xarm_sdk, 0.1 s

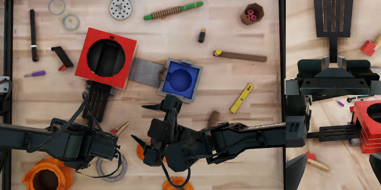R -49 15 110, 28 82 -51, 94 -34 -4, 80. L -92 181 20, -6 3 -100, -27 -96 -2, 16. Camera -4 4 865, 4 1 -100, -1 -100 -1
right.set_servo_cartesian([-49.0, 15.4, 110.1, -175.7, -59.4, 66.2])
right.set_gripper_position(850)
left.set_servo_cartesian([-91.7, 181.4, 19.9, -179.1, 3.8, -15.6])
left.set_gripper_position(169)

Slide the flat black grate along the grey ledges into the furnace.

left.set_servo_cartesian([-88.3, 181.3, 18.7, -180.2, 3.2, -15.6])
left.set_gripper_position(0)
